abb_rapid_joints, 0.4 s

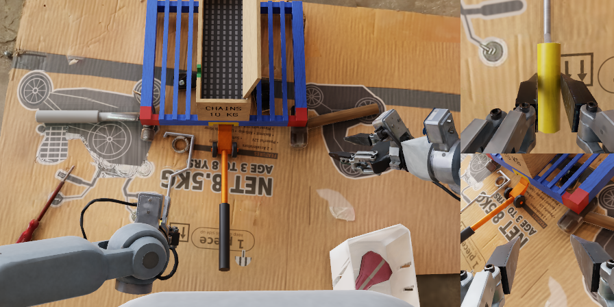R joints -18 20 -63 93 69 -6 -21, 380 -204 185, 30 64 -71, 68 -66 -32, 50. L joints 37 -43 61 -105 -95 11 -58, 243 153 55, 24 0 -97, -13 -99 -3, 20. Camera 107 12 1219, 25 0 -97, -1 -100 0
T_ROB_R: MoveAbsJ [-18.5,20.5,-62.9,93.2,68.8,-5.6,-21.2], vmax, fine, tool0;
T_ROB_R: g_MoveTo 50.0;
T_ROB_L: MoveAbsJ [37.4,-43.4,61.2,-104.5,-94.9,10.6,-57.7], vmax, fine, tool0;
T_ROB_L: g_MoveTo 20.0;

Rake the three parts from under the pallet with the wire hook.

T_ROB_R: g_MoveTo 50.4;
T_ROB_L: MoveAbsJ [40.7,-37.4,65.7,-108.8,-88.4,8.7,-54.4], vmax, fine, tool0;
T_ROB_L: g_MoveTo 0.0;
